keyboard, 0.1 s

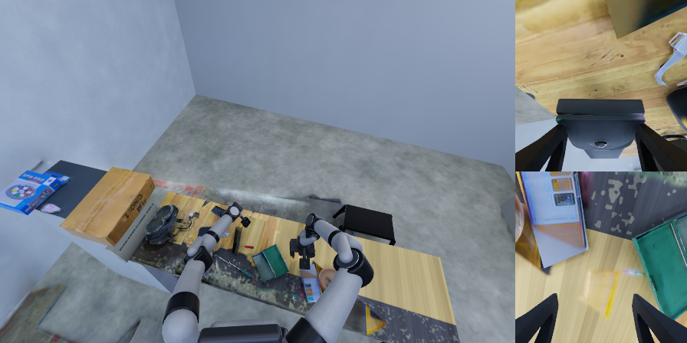R 183 1044 427, -1 99 -15, -100 0 6, 61. L -178 1113 690, -37 90 24, -55 0 -83, 55. Camera 1184, -1 73 68, 100 2 0

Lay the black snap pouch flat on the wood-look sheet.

L> f1 x7
